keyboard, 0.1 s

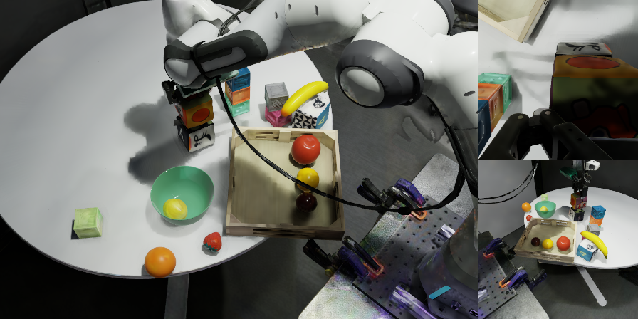R -116 954 824, 0 100 2, -88 1 -47, 69. Camera 1110, 0 83 56, 100 0 0

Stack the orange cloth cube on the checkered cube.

> d1 f3 s1 x40
